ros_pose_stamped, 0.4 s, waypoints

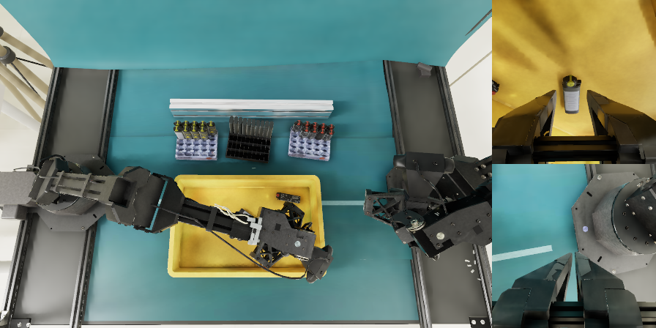R -37 -317 172, 49 -29 -82, -17 -96 24, 2. L -97 -34 34, 20 29 -94, -81 58 0, 31. Camera -158 24 806, 29 -1 -96, 0 -100 1
right_pose: {position: {x: -0.0369, y: -0.3174, z: 0.1721}, orientation: {x: 0.953, y: -0.051, z: 0.264, w: 0.140}}
right_gripper: {position: 0.0016}
left_pose: {position: {x: -0.0971, y: -0.0336, z: 0.0341}, orientation: {x: -0.450, y: 0.875, z: 0.082, w: 0.158}}
left_gripper: {position: 0.0311}

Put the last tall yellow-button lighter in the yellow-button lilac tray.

right_pose: {position: {x: -0.0368, y: -0.3176, z: 0.1720}, orientation: {x: 0.953, y: -0.050, z: 0.265, w: 0.141}}
right_gripper: {position: 0.0010}
left_pose: {position: {x: -0.0956, y: -0.0324, z: 0.0104}, orientation: {x: -0.455, y: 0.873, z: 0.082, w: 0.155}}
left_gripper: {position: 0.0317}
